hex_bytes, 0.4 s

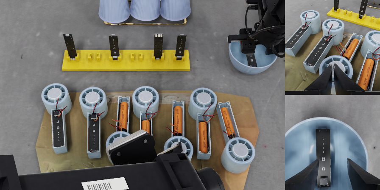R 280 645 552, 5 96 28, 100 -6 0, 39. L -40 606 282, -44 47 77, 87 1 49, 0. Camera 700, 0 83 55, 100 0 0

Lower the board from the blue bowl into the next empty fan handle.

7EB80280B7FF8047F98F4800800800800800800FFF
